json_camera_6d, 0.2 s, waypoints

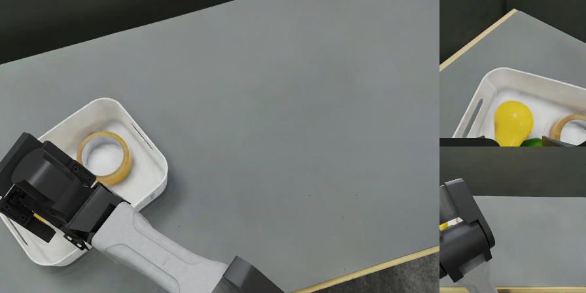R -276 87 956, -62 -11 77, 52 -80 30, 74. Camera 1040, 0 -33 -94
{"arm": {"position": [-0.276, 0.087, 0.956], "rotation": [-0.590, -0.583, -0.559, 0.515, -0.805, 0.295], "gripper": 0.074}}

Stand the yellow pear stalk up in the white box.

{"arm": {"position": [-0.287, 0.095, 0.991], "rotation": [-0.599, -0.579, -0.553, 0.511, -0.808, 0.292], "gripper": 0.074}}
